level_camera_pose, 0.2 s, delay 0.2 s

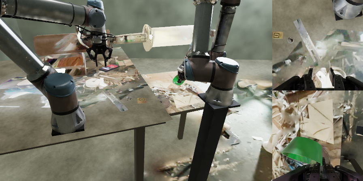R 334 656 1274, -25 96 10, 27 17 -95, 6. L -195 390 968, 0 100 -1, -100 0 -8, 42. Camera 876, 0 50 87, 100 0 0
R583664569475596510527517405006 L451597492500600499400500492042

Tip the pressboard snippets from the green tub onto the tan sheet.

R584664570475596510527517405000
